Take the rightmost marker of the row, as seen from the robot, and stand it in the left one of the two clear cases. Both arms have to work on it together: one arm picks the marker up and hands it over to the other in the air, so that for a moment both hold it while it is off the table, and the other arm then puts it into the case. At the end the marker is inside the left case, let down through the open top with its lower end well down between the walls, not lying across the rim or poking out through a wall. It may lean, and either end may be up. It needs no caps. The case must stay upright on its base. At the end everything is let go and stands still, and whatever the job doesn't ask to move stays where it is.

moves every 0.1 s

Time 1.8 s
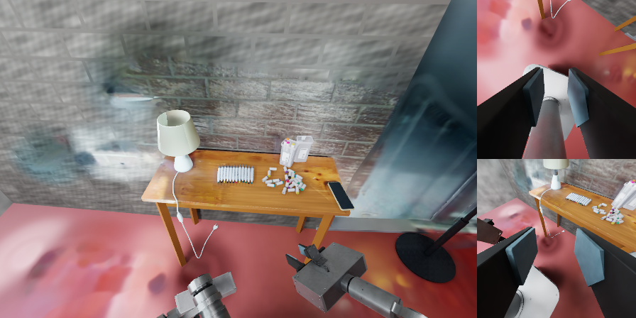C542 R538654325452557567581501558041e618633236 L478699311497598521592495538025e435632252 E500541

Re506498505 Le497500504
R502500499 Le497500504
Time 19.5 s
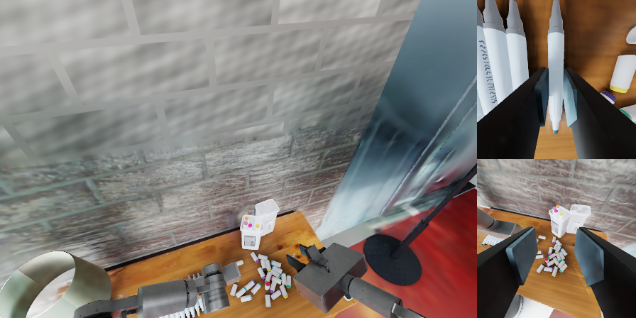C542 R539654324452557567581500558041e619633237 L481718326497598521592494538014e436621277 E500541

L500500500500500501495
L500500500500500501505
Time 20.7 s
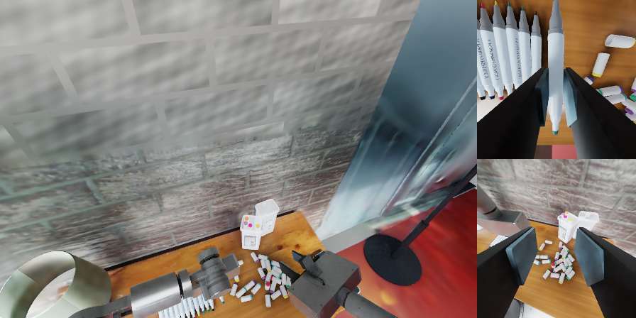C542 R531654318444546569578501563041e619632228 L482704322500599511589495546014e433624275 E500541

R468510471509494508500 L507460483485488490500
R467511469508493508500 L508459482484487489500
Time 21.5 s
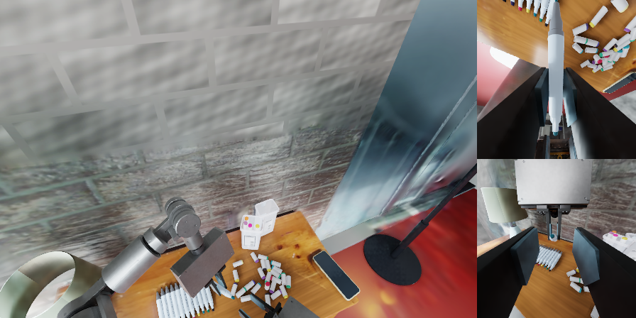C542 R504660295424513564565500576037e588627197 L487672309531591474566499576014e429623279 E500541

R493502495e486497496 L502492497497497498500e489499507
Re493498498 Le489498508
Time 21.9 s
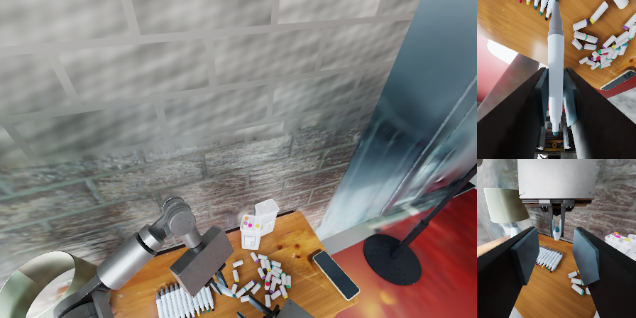C542 R503660295424512564564500577037e585626197 L488671308533590473564499577014e426623280 E500541

hold
hold
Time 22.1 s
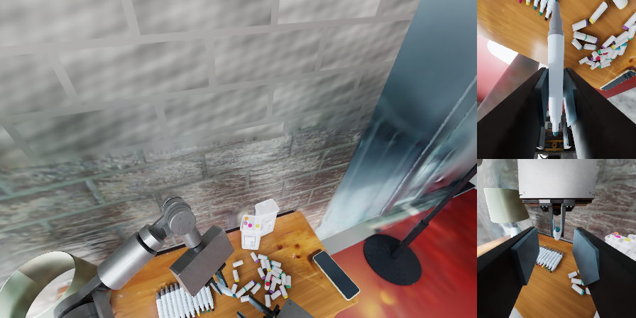C542 R503660295424512564564500577037e585626197 L488671308533590473564499577014e427623280 E500541

hold
R493501506500500500493
R486503513500500500493
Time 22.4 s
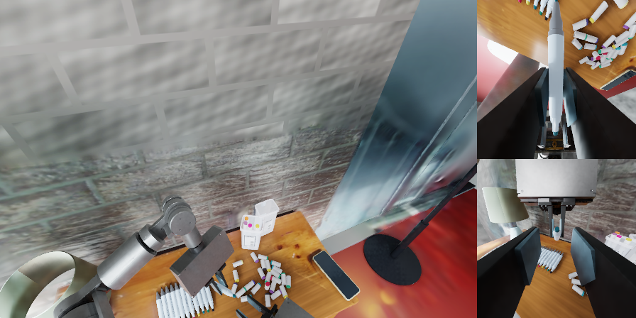C542 R502661296424512564564501577032e584627198 L488671308533590473564499577014e427623280 E500541

R484502515500499500493
R484502515500499500495
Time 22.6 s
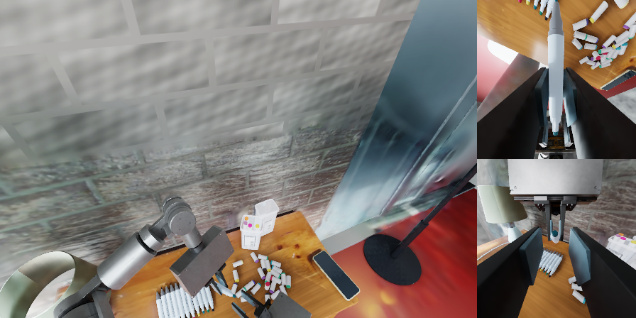C542 R498662300424512563564500577028e582628202 L488671308533590473564499577014e427623280 E500541

R488502511
R490500509
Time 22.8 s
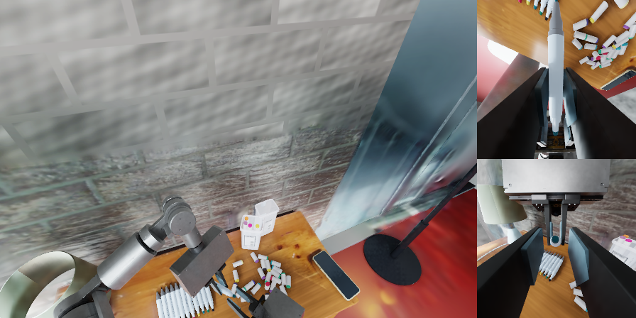C542 R496662302423512563564501577027e580629204 L488671308533590473564500577014e427623280 E500541

R495500505500500500481
R499499501500500500481
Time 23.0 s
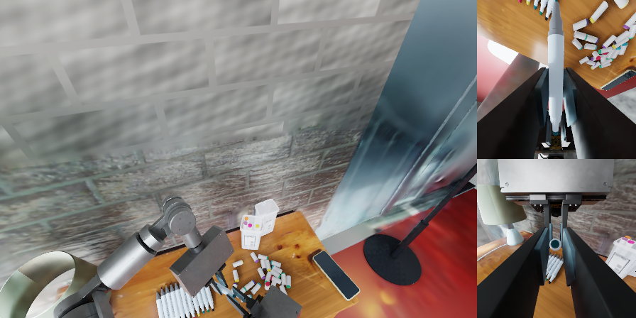C542 R495662302423512563564501577013e579629205 L488671308533590473564500577014e426622280 E500541

R500500500500500500493e496498498
hold
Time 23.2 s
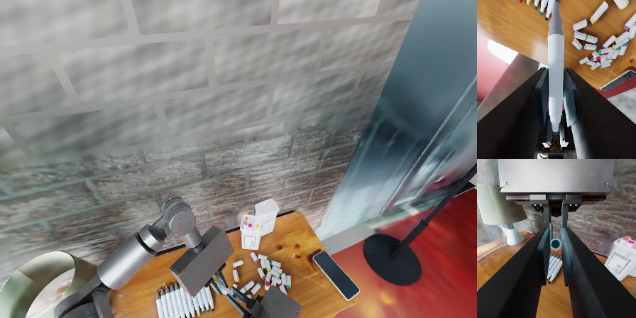C542 R495662302423512563563501577012e578629205 L488671308533590473564500577014e426622280 E500541

hold
hold
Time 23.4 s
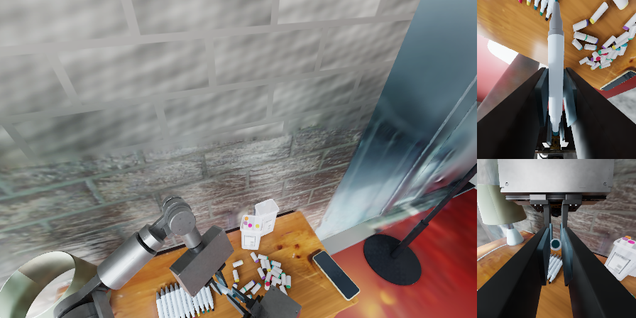C542 R495662303423512563564501577012e578629205 L488671308533590473564500577014e426622280 E500541

R500500500500500500504
hold
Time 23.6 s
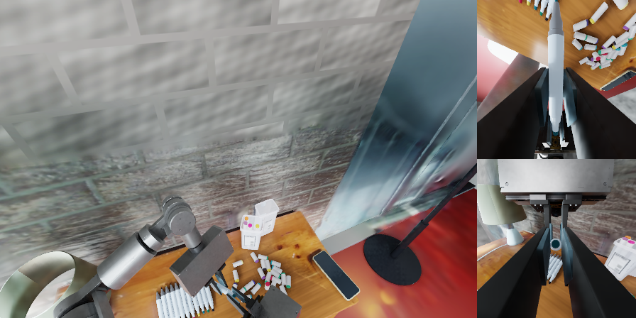C542 R495662303423512563564501577012e578629205 L488671308533590473564500577014e426622280 E500541

hold
hold
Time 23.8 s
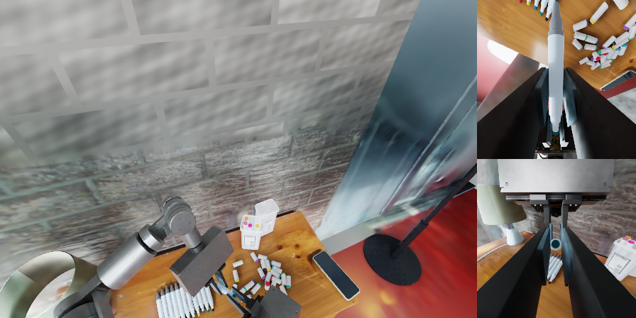C542 R495662303423512563564501577012e578629205 L488671308533590473564500577014e426622280 E500541

L500500500500500500526
L500500500500500500526
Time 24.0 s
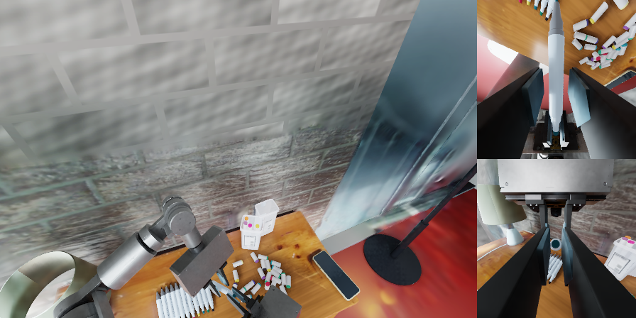C542 R495662303423512563564501577012e578629205 L488671308533590473564500577033e426622280 E500541

L500500500500500500514
hold
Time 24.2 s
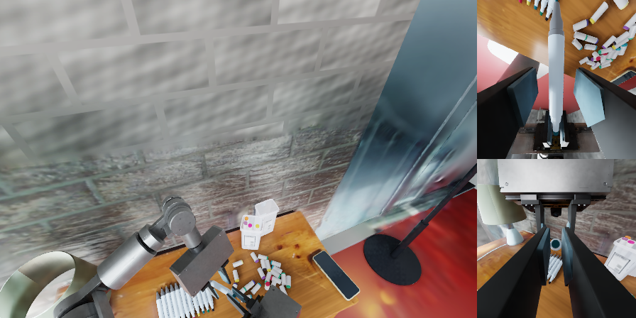C542 R495662303423512563564501577012e578629205 L488671308533590473564500577040e426622280 E500541

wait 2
L498495501
L497491502
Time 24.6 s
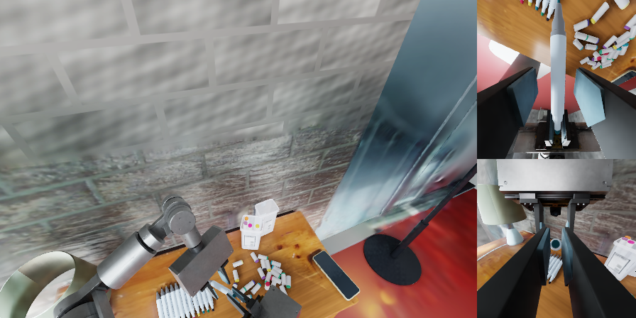C542 R495662303423512563564501577012e578629205 L487670308533590472564500577040e426622281 E500541

R503497507496504498500 L496485503
R507494514492507496500 L495480502e484492517
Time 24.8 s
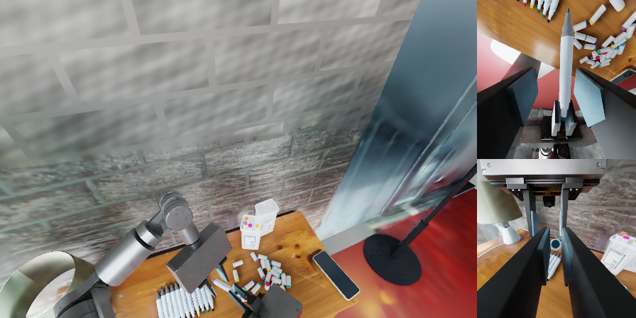C542 R496662305427517566567503574012e579629205 L486666308533590472564500577040e425621282 E500541

R511488524488511494500 L498480497e481493517
R515485532484514491500 L497483494
